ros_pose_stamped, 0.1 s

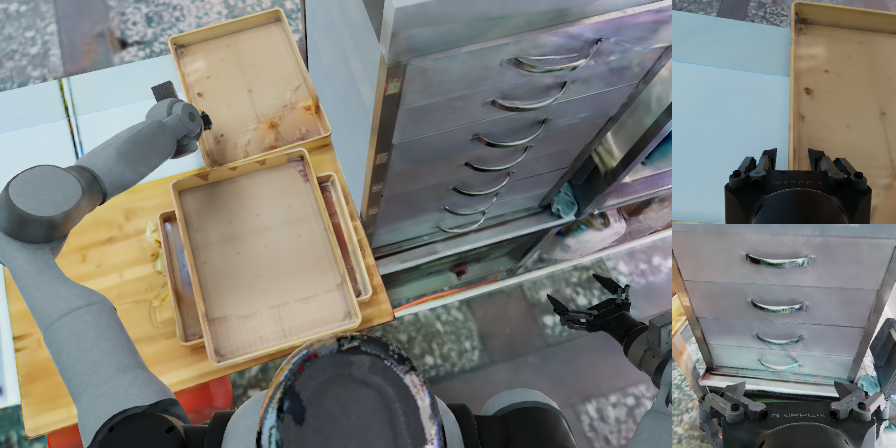R 295 -460 147, 74 31 -59, 38 -93 -2, 102. L 720 308 54, 52 6 -85, 32 -94 13, 39. Camera 1 13 1232, 37 -2 -93, -3 -100 1
right_pose: {position: {x: 0.2947, y: -0.4604, z: 0.1472}, orientation: {x: -0.877, y: -0.166, z: -0.440, w: 0.095}}
right_gripper: {position: 0.1018}
left_pose: {position: {x: 0.7203, y: 0.3077, z: 0.0542}, orientation: {x: 0.947, y: 0.174, z: 0.271, w: 0.016}}
left_gripper: {position: 0.0393}

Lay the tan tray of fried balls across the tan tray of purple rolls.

left_pose: {position: {x: 0.7476, y: 0.3171, z: 0.0540}, orientation: {x: 0.951, y: 0.170, z: 0.258, w: 0.015}}
left_gripper: {position: 0.0400}
